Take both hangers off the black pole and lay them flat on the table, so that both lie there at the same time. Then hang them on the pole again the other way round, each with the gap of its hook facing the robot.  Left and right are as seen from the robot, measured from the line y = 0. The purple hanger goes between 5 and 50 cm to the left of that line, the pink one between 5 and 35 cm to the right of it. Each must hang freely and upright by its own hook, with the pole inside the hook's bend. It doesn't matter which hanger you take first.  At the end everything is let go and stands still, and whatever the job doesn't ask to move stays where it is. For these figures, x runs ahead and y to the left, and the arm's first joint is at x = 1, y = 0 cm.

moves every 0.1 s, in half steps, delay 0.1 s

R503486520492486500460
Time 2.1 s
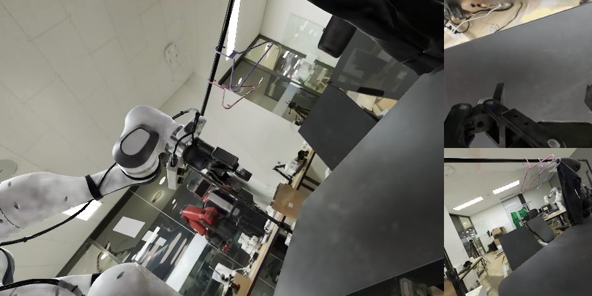C488 R537497391499600509486491599089e421400373

R509474540484470502460
R512460556476458501460
R516450561472450503467
R518448561470448503476
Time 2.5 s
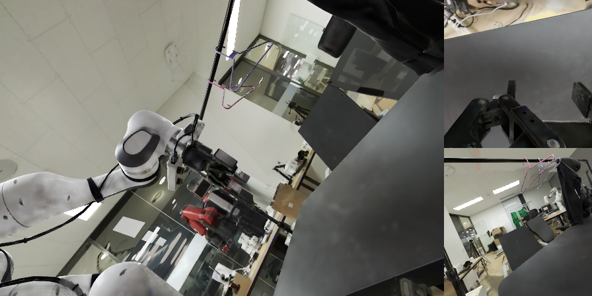C488 R537495397499600504474496596061e422400373

R520448557470448505486
R522448555470448505500
R524448555468448505500
R528448555468448507500
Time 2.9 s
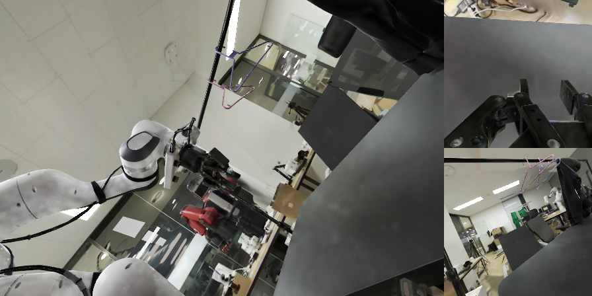C488 R539488407500599490450509586042e427398374

R528448555468448507500
R530448555468450509500
R532446553466450509500
R534446553466450509500
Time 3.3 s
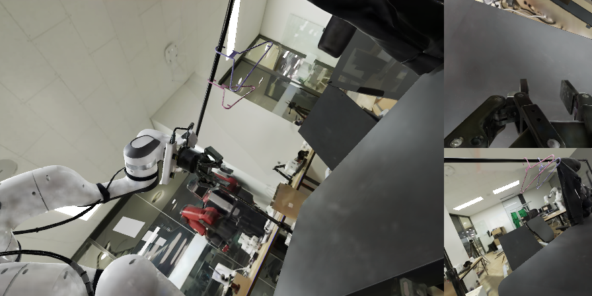C488 R541482416503597476430519569042e434395377

R536446555466452509500
R538448555466452509500
R540448555464452509500
R540448553464452511500
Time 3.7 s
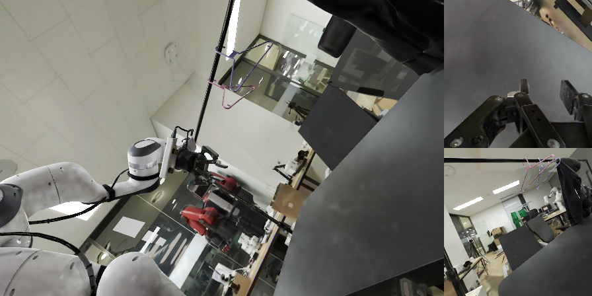C488 R545475425508592462415526546042e442393382

R542448553464454511500
R544446553464454511500
R544446553462454511500
R546446553462456511500
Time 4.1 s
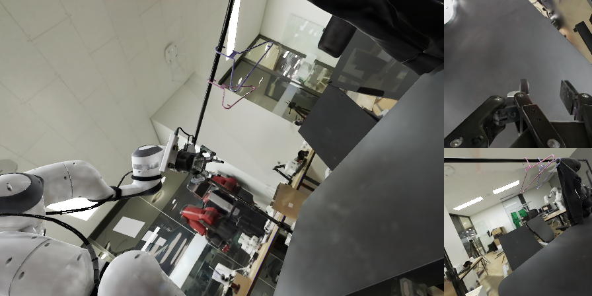C488 R549469432515585450406529520042e450393387

R546448553462456511500
R548448553462458513500
R548448553462458513500
R550448554460458513500
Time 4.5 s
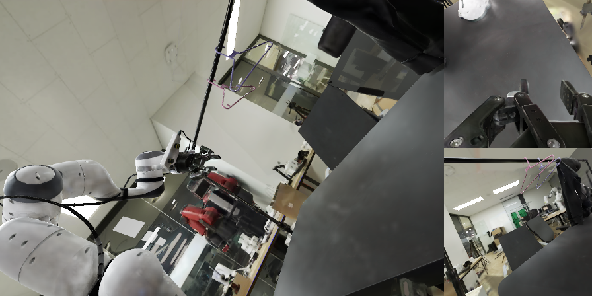C488 R554463439525576440404526493042e457393393

R552448554460458511500
R552448552458460511500
R552450552458462511500
R555450550458462511500
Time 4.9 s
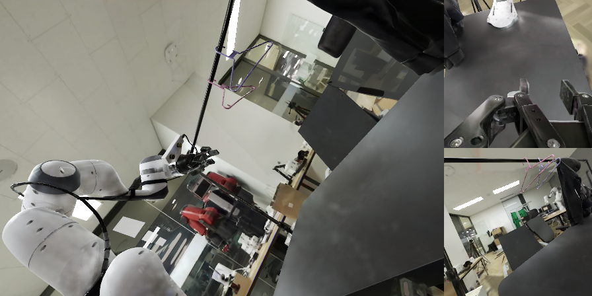C488 R561456446536564432407518468042e464394400

R555450550458462511500
R557450548456464511500
R555450546456466511500
R557452546456466509500
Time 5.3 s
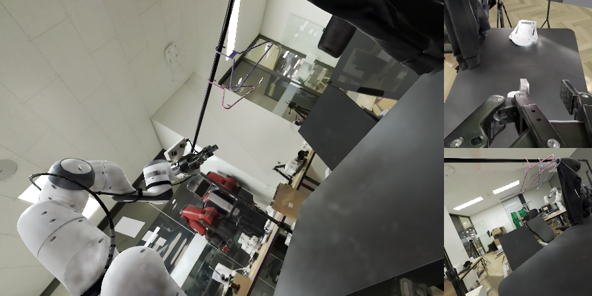C488 R568450452547551428415505447042e469396405

R559452544454466509500
R559452542454468507500
R559452542452470507500
R561452540452470507500
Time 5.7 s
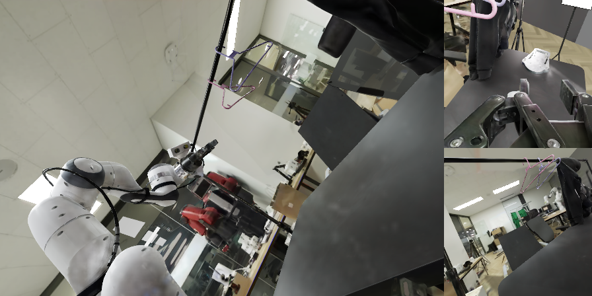C488 R577444458559536428426489433042e473398409

R563454540452472505500
R565454538452472505500
R569456538452472503500
R573458538452472503500
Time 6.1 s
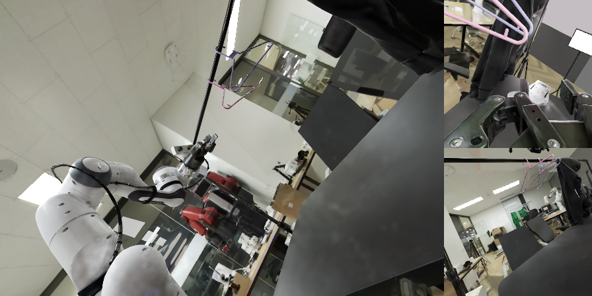C488 R585438462569520431437470429042e475400411

R577458536450472500500
R581460530450474500500
R581462526448474498500
R577466522450476498500
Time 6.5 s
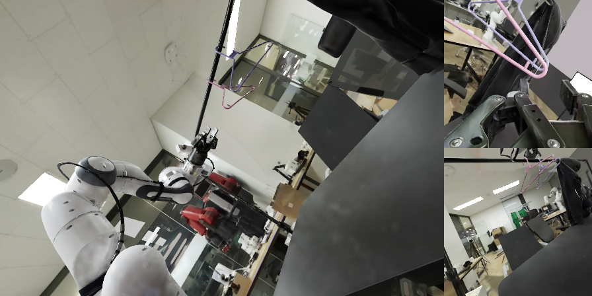C488 R595432468578503438446453430042e478401413

R569470518456478497500
R560474514462482497500
R540482511474488499500
R532484509478490499500
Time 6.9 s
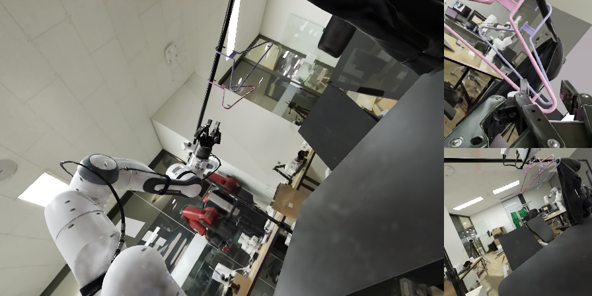C488 R605428470583489446451440436042e480402413

R528486511480490499500
R530486511480490499500
R530488507482490499500
R528490507482492499500
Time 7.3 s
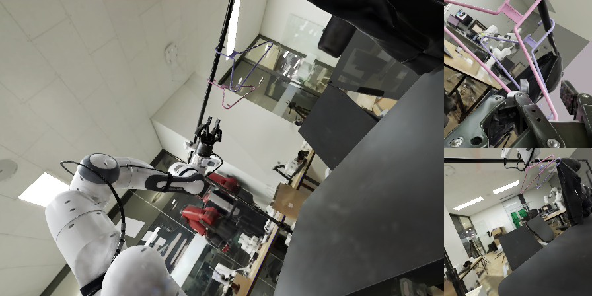C488 R608426471585484450453435440042e481402413

R528490507482492499500
R526490507484492500500
R524492507486492500500
R518494505490494500500
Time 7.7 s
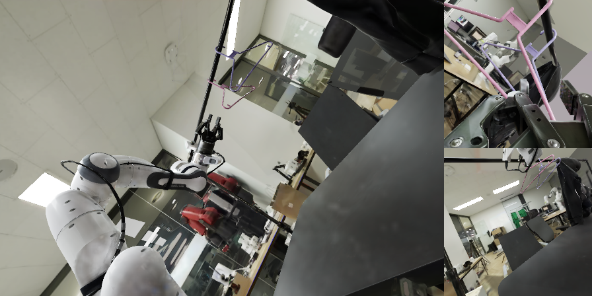C488 R611424472586480454454432443042e482402413

R512496502492496500500
R510498502494496502500
R508498502494496502500
R508498502496496502500
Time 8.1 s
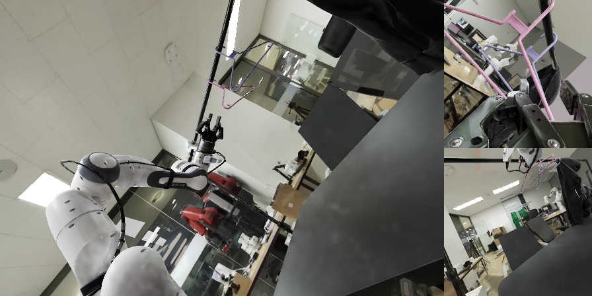C488 R612424472587479455454431444042e482402413

R508498500
R504498498
hold
hold
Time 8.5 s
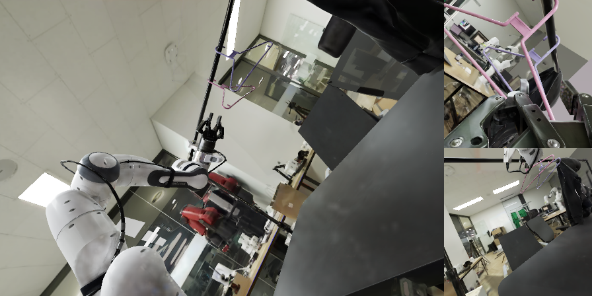C488 R613424472587479456455430444042e482402412

R498498500
R496498500
R496496500
R496498498
R498498500
hold
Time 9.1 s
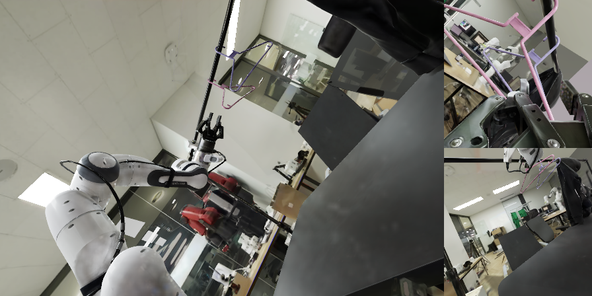C488 R613424472588479456456430444042e482402412

hold
hold
R518500489486502506500
R539498475474504511500
R555496464463506517500
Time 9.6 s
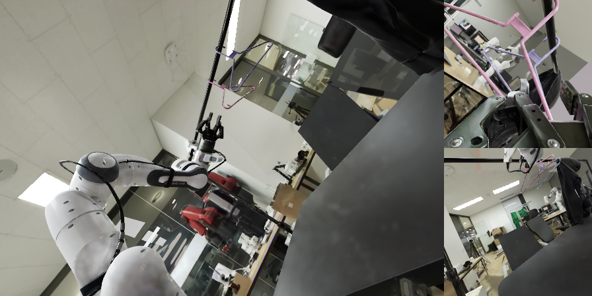C488 R613424472588479457457427447042e482402412

R565494456459508519500
R567492458459508519500
R565490464459506519500
R549490479472504513500
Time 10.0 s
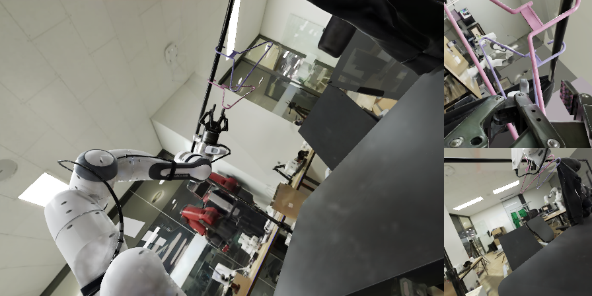C488 R622424465588479458463414465042e484402410

R544490485480504509500
R542488491486502506500
R542490493488502506500
R538492497492502504500
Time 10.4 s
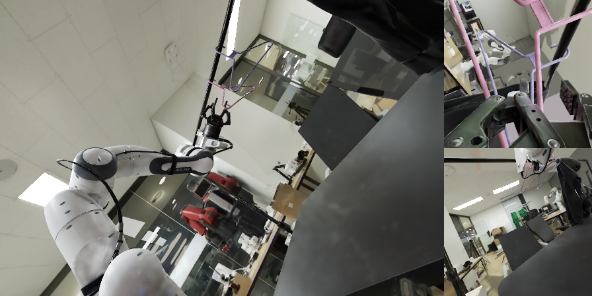C488 R627423461589479459467409476042e485402409

R536494499
R534494503
R536496503
R536496503
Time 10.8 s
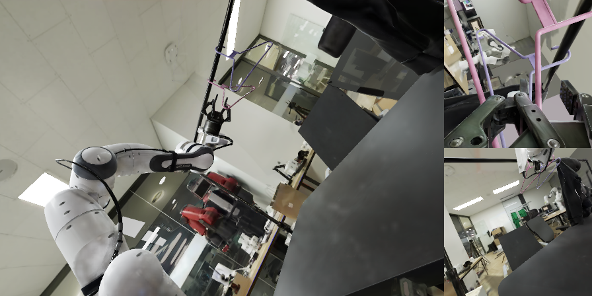C488 R630421459589479460469408478042e485402408

R538498501
R538498501
R532498505500502498460
R528500507500502498460
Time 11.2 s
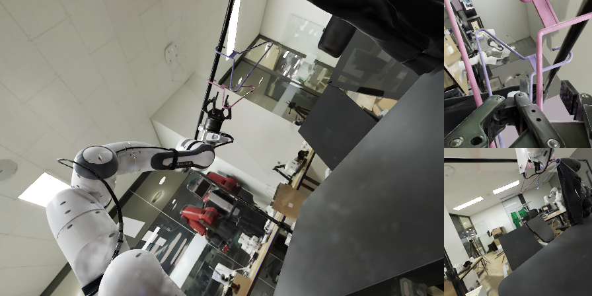C488 R632421458589479460469407478040e487403408

R524500511500500498461
R520500511500500498472
R520500509500500498481
R520500509500502500491
